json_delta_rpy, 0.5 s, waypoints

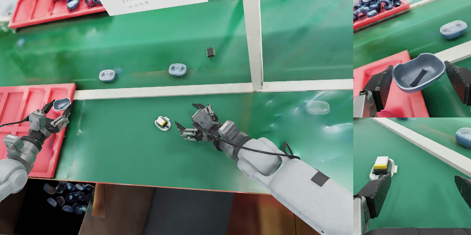R 527 51 27, 57 75 -35, 80 -61 0, 79. L 549 485 68, 93 -9 -35, -17 -96 -21, 62. Camera 145 -196 846, 39 29 -87, 12 -96 -27

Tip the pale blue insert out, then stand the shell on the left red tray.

{"right": {"position": {"x": 0.0, "y": 0.0, "z": -0.2}}, "left": {"position": {"x": 1.7, "y": 50.0, "z": 0.9}, "rotation": {"roll": -6.9, "pitch": 1.4, "yaw": 5.6}, "grip": 0.43}}
